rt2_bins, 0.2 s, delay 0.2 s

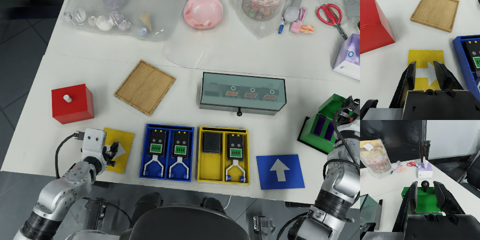R 405 -387 150, 93 -34 -16, -35 -94 -1, 31. L 235 241 35, 73 -3 -69, -3 -100 1, 35. Camera 94 17 692, 34 5 -94, 15 -99 0

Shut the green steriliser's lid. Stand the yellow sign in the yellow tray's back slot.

0 128 128 128 128 128 128 160 128 128 128 128 128 128 147
